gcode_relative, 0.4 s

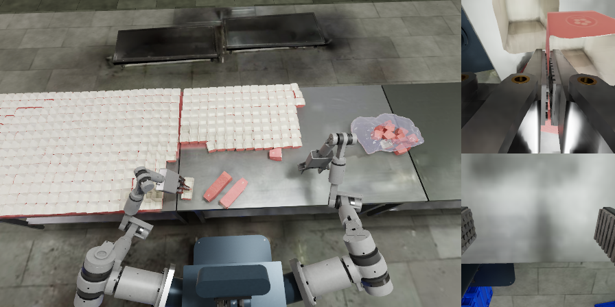R 445 -417 128, -4 -1 -100, -1 -100 1, 81. L 390 217 117, 7 -38 -92, 98 -15 13, 2. Camera 27 0 1256, 43 -1 -90, -4 -100 -1

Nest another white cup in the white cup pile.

T2 G91 G1 X-19.5 Y12.0 Z2.7 A0.3 B-0.2 C-0.4 S3.0
